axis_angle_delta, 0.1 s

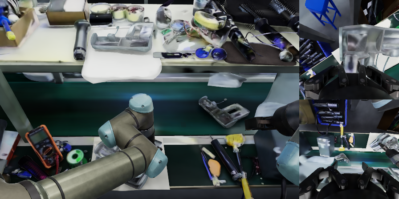R 372 -360 428, 48 0 -88, 0 100 -1, 87. L 443 -22 122, -7 -7 -99, 56 82 -10, 46. Camera -4 -4 952, 68 -3 -73, -2 -100 2

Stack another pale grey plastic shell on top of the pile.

left position: 0.0 0.1 -1.7; rotation: -0.96 0.28 -0.04 0.3; gripper: 0.6
